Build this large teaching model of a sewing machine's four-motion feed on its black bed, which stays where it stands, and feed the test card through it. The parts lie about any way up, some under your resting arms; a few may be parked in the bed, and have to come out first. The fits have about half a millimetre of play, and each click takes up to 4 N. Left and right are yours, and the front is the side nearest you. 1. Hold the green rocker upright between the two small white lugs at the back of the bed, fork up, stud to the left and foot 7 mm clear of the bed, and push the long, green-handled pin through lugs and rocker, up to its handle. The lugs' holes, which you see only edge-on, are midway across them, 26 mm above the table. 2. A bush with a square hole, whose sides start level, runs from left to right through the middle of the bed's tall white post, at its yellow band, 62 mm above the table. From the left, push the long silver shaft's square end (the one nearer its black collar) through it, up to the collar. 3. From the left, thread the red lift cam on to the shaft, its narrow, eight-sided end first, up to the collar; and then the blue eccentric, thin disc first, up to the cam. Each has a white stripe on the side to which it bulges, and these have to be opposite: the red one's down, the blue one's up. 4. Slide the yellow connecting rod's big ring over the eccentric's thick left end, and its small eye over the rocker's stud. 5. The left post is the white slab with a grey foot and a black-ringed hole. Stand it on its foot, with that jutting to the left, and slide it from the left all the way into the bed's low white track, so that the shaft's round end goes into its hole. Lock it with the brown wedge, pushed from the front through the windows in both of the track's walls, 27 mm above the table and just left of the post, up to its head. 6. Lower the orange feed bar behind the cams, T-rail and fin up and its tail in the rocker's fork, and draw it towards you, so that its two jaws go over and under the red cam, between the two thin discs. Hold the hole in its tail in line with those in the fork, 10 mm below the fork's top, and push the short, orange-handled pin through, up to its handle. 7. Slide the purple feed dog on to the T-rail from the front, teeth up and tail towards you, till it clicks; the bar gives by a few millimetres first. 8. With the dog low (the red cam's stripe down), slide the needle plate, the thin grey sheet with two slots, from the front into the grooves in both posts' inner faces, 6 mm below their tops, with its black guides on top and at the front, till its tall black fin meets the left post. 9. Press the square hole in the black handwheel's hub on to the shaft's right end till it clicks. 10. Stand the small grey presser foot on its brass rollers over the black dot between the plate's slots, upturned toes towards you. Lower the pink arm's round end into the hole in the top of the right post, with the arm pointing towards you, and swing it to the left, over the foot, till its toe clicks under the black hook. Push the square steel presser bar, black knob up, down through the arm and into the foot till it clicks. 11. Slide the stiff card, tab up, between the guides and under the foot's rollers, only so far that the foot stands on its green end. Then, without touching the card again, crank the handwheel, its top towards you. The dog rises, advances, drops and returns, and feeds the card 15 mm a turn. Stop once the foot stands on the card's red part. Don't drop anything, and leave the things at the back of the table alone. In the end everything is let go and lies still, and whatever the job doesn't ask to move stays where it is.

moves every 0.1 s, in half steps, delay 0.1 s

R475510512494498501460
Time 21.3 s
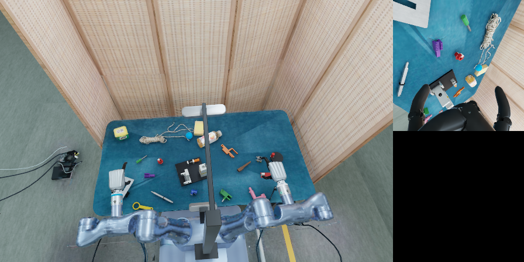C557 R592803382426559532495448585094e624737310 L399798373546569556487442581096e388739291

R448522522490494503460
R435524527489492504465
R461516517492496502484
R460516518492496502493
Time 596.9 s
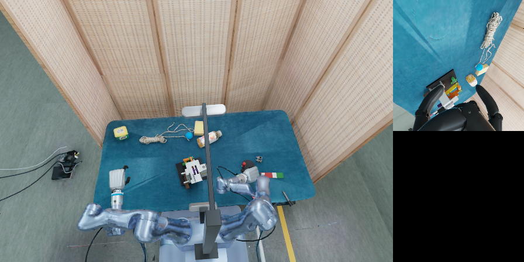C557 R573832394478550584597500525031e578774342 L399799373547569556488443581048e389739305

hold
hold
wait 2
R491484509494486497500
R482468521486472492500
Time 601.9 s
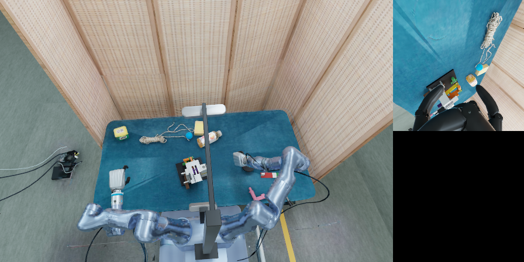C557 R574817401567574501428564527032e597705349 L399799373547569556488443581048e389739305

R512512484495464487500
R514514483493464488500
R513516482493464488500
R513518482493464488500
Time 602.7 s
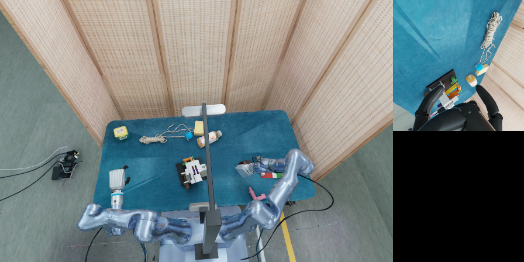C557 R579824394570563533438577485032e602708346 L399799373547569556488443581048e389739305

R505546468493466495500
R503540473494472497500
R504532479494480497500
R500520488496488497500
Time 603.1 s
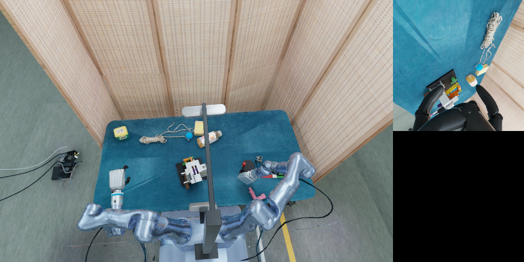C557 R580832388564562546447578468032e606714345 L399799373547569556488443581048e389739305

R497516499497490499500
R498518505497490499500
R494516506497492499500
R493514504498494501500
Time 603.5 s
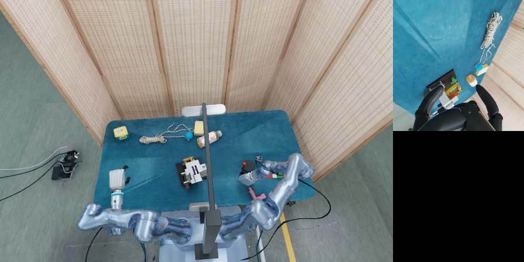C557 R580836388561562549450578463032e606717346 L399799373547569556488443581048e389739305

R494514506500492500500
R496514505499492498500
R494514506497492499500
R497508502
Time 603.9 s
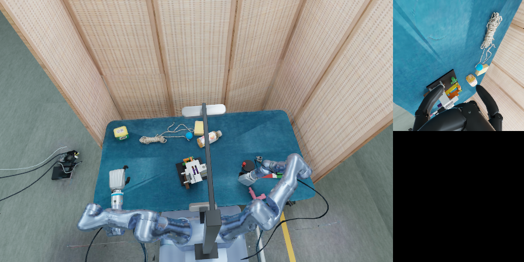C557 R580839390559562552453579459032e605720347 L399799373547569556488443581048e389739305

R496504500
hold
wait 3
R497502506
R497502511500498500500
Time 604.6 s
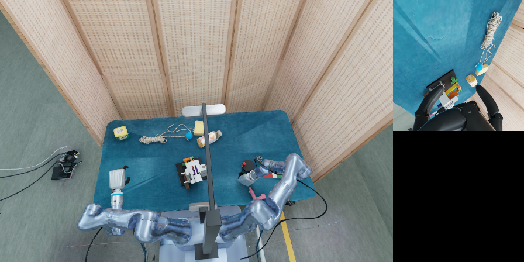C557 R579839390558562552453578459032e605721348 L399799373547569556488443581048e389739305

R496504514500496500500
R496504514
R497504511500496500500
R495504512
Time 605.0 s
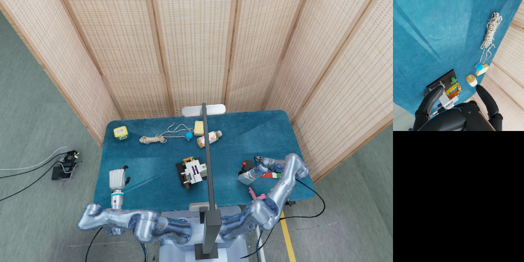C557 R579840393557562554454578458032e604723348 L399799373547569556488443581048e389739305

R495504512500496500500
R495504512
R497504511500496500500
R496504509
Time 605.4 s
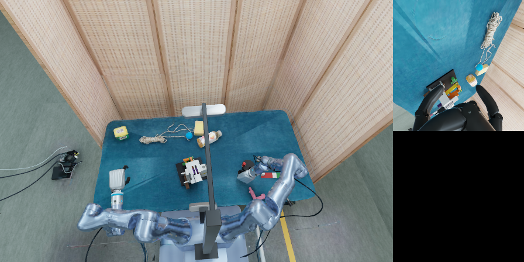C557 R579841395556562555456579457032e603724349 L399799373547569556488443581048e389739305

R496504509
R494504510
R494502510
R496500505
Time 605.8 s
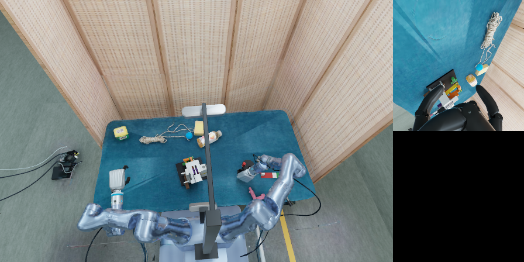C557 R578841397556562556456579457032e602726350 L399799373547569556488443581048e389739305

hold
hold
hold
R498500501498500501465
R500500500500500500465
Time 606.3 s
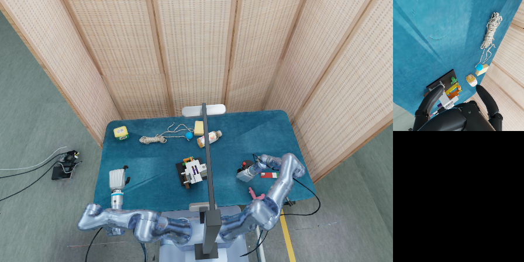C557 R578841397556562555456578456013e602726350 L399799373547569556488443581048e389739305

R500500500500500500489
R499502498500500500492
R501502497500500500492
R501502497500500500492
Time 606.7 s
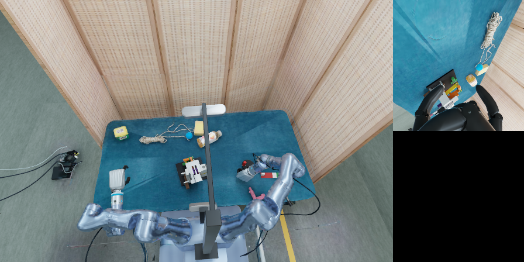C557 R578841398556562556456579457012e602726350 L399799373547569556488443581048e389739305

hold
hold
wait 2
R499482498
R499462498
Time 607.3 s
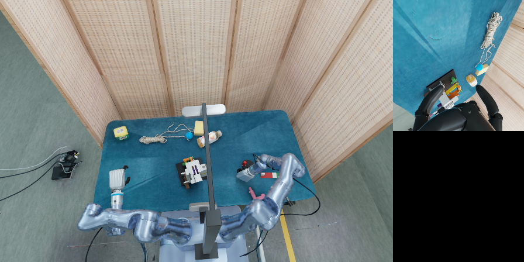C557 R577841397555562556456578456012e602725350 L399799373547569556488443581048e389739305

R502448503
R503446505
R502448503
R500448504
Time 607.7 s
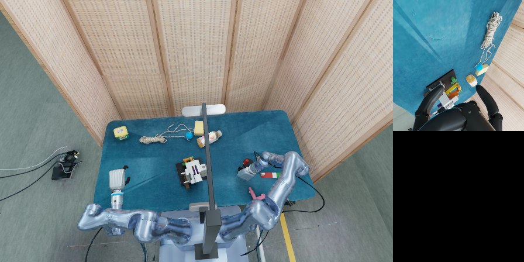C557 R578832397555562555456578456010e602718349 L399799373547569556488443581048e389739305

R500468504
R498486505
R499496503
R499496503
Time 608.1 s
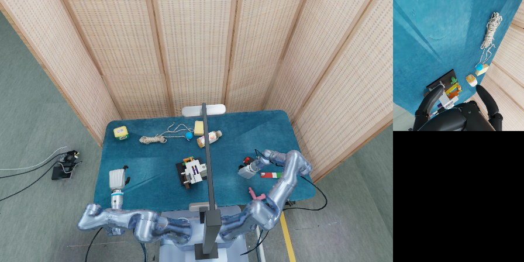C557 R578827397555562555456578456010e603714347 L399799373547569556488443581048e389739305

R499498503
R499498503
R500498504
R500498504
R499498503
hold
hold
R499498503
R500498504
R499498503
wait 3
R478498501500502516494
R453500498501504531494
R446504493501506538494
R443506493499506539494
R444504494499506539494
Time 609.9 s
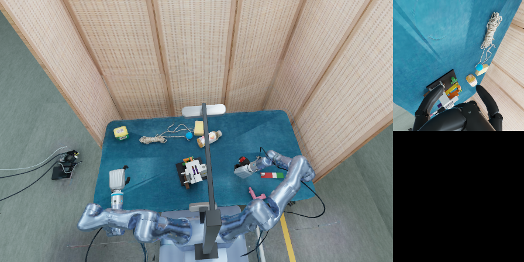C557 R568827397542571556440568458010e608721343 L399799373547569556488443581048e389739305

R442504494499506539494
R444504494499506539494
R444504494499506539494
R442502494499506539494
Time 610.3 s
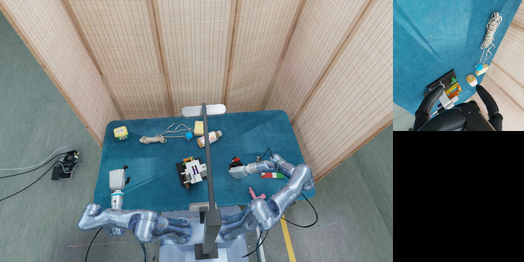C557 R557827397523580555422549461010e613734338 L399799373547569556488443581048e389739305

R439502493502504540494
R442502494502504540494
R443504493499506539494
R463500495497504524494
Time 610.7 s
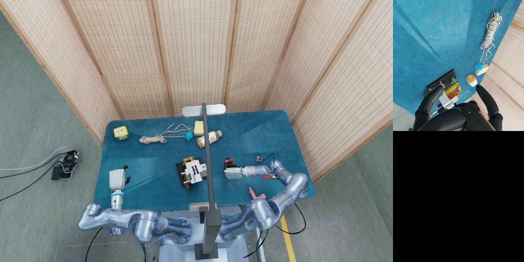C557 R546828396502583556411527464010e611748335 L399799373547569556488443581049e389739305

R466500496498502522494
R466500501502502524495
R460500495500502525495
R477498496500502516495
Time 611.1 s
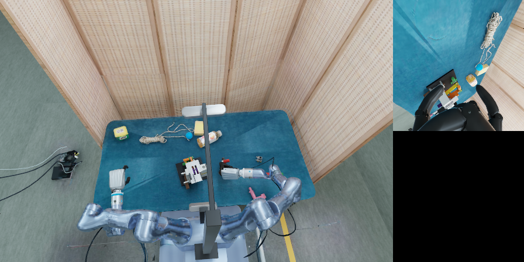C557 R539829395489582556407512465010e607758333 L399799373547569556488443581049e389739305

R485504497500502509495
R487510498501500506495
R485510497
R485506497500500504495
